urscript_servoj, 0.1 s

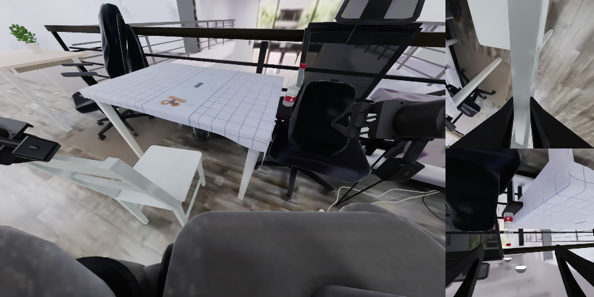R joints 43 70 121 -140 16 -68 -81, 320 -261 154, 78 -1 -62, 4 100 3, 89. L joints -91 120 -83 -105 -13 -26 -55, 275 534 84, 34 18 -92, -94 14 -32, 18. Torso joints 360. Base. Camera 67 60 332, 69 0 -73, 0 -100 0
servoj([0.7584, 1.2288, 2.1112, -2.4516, 0.2848, -1.1862, -1.4139]) # right
rq_move(3) # right
servoj([-1.5823, 2.0884, -1.4559, -1.8311, -0.2347, -0.4513, -0.9572]) # left
rq_move(203) # left
set_torso([0.360])
set_base([0.000, 0.000, 0.0000])

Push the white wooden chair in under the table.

servoj([-1.5838, 2.0859, -1.4550, -1.8412, -0.2319, -0.4544, -0.9634]) # left
rq_move(255) # left
set_base([0.008, 0.002, -0.0012])
